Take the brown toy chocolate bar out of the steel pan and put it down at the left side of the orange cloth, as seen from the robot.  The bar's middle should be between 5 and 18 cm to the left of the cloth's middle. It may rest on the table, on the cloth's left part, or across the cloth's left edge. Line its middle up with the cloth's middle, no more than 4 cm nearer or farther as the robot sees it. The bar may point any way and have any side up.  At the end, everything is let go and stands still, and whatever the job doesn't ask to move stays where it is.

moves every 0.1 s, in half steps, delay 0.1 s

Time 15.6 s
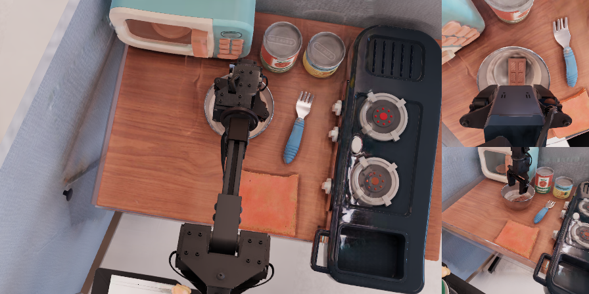C580 R510734308499600500419499559051

hold
R502518501500504500500
R500536500
R501556498500504500500
R501568498
R500558494
R500542492
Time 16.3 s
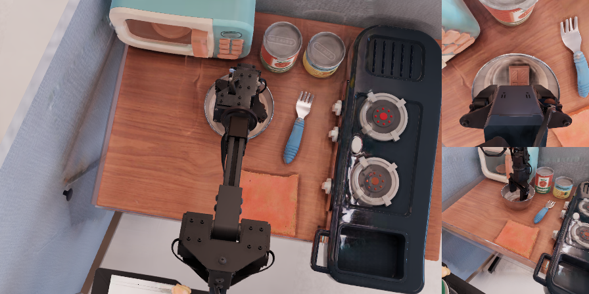C580 R511744309499600502421498561051

R501524496
R501516496
R501510496498502499460
R499504497498502499460
R499504496498500499462
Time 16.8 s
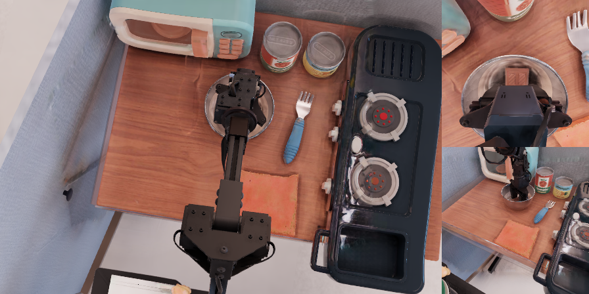C580 R511747309499600502422498562032

R501504498500500500468
R501502498500500500468
R501504496498500499468
R501480498
R501460498
R500436500
R498420499
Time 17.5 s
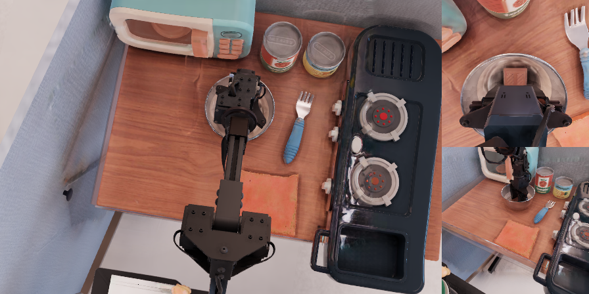C580 R511745306499600496422501562032

R494416494
R491422489506500500490
R493452489
R495476496
R496490501
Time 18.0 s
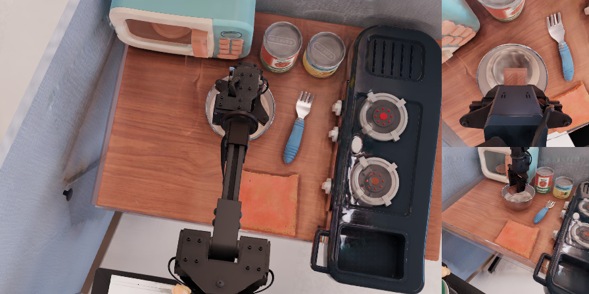C580 R511732306499600500422499563032

R496494499
R498494499
R498492499
R496494499
R498496499
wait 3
R485498474
R470500447
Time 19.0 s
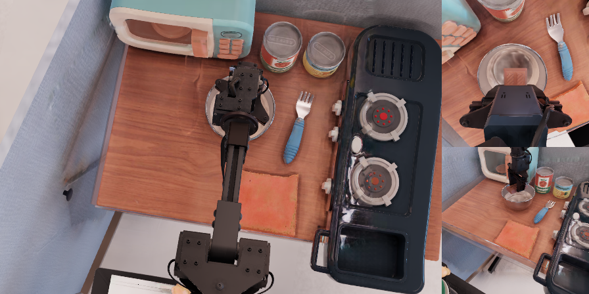C580 R510731303499600498423500564032

R476496455
R471494458
R468498448
R463500438
R473498465
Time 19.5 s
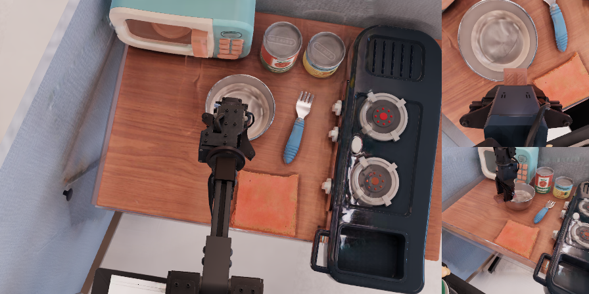C580 R503731289499600497424501564032

R473506465
R471518453
R465522439
R476512463
R482526476
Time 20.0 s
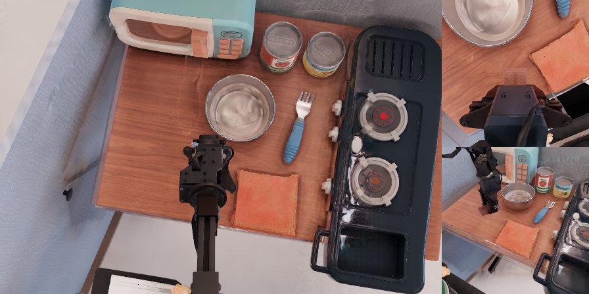C580 R497735277499600497423501564032

R482550476
R482552471
R489550482
R494552492
R496544492
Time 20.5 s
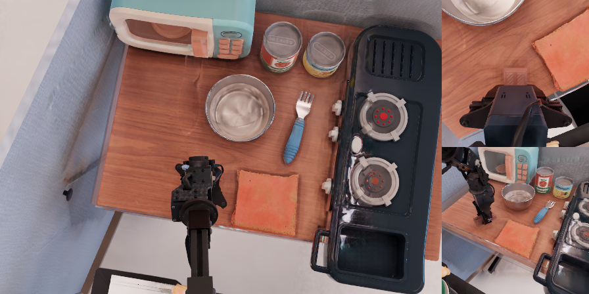C580 R494744274499600502423498564032

R497528495
R497514501500498500514
R497510501500498500512
R497508501500498500510
R498506499
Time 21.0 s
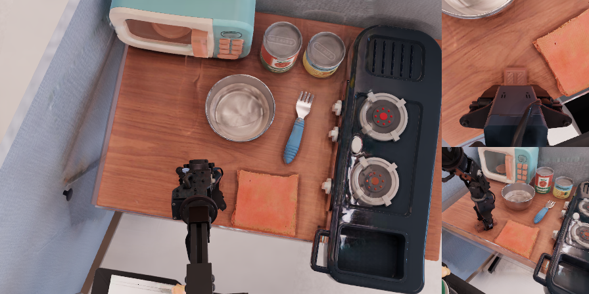C580 R494747274499600501423499564042

R498506499
R498506499
R498472499500500500509
R500438500500500500509
R499414502500500500505
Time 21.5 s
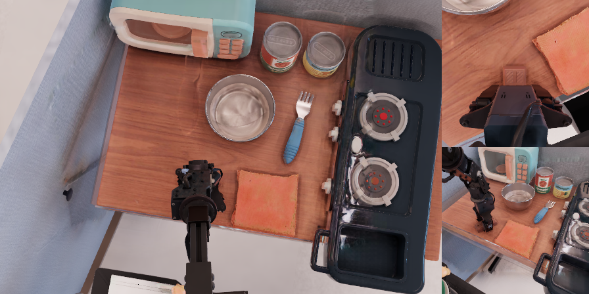C580 R494745271499600496423502564050

R500400506
R498432512508500500500
R497472510506500500500
R499492504
R501494503
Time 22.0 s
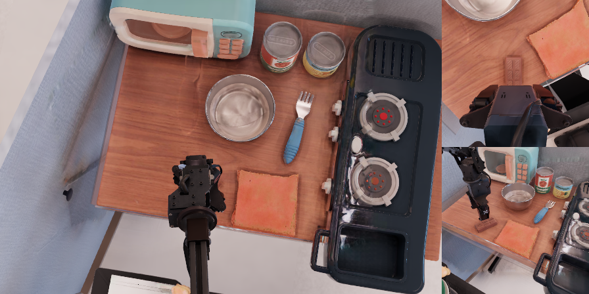C580 R494733272499600498423501563050

R501494503
R499494502
R501496503
hold
hold
hold
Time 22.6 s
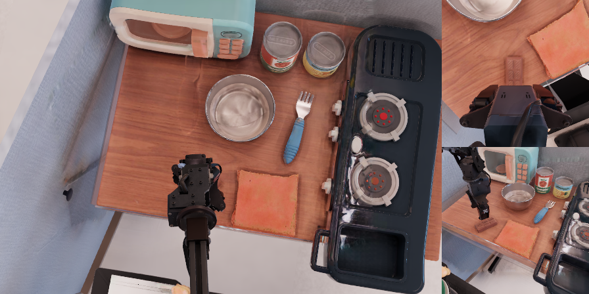C580 R494733272499600498423501563050

hold
hold
hold
hold
hold
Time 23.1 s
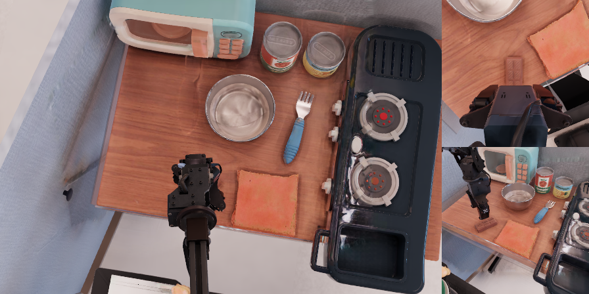C580 R494733272499600498423501563050

hold
hold
hold
hold
hold
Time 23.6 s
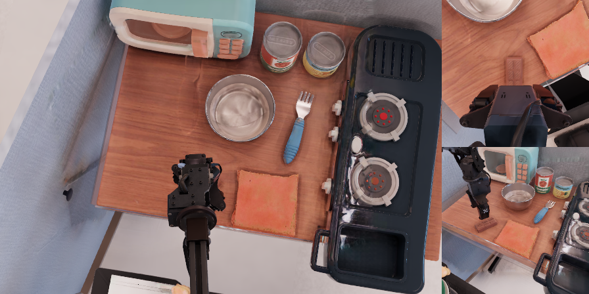C580 R494732272499600498423500563050

done
